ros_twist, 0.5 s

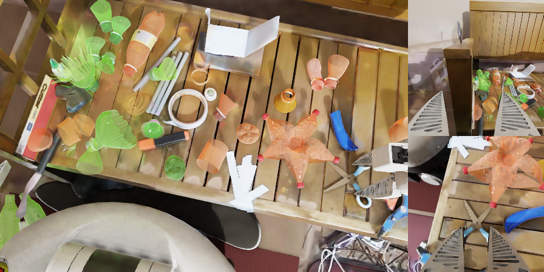R 504 -459 24, -4 25 -97, 99 16 0, 55. L 341 264 206, 94 1 -35, 1 -100 0, 119. Camera 293 -155 809, 28 6 -96, 22 -98 0

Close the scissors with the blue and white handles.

right_twist: {linear: {x: 0.001, y: -0.015, z: 0.024}, angular: {x: -0.30, y: -0.05, z: -0.01}}
right_gripper: {position: 0.096}
left_twist: {linear: {x: 0.000, y: 0.000, z: 0.000}, angular: {x: 0.00, y: 0.00, z: 0.00}}
left_gripper: {position: 0.119}
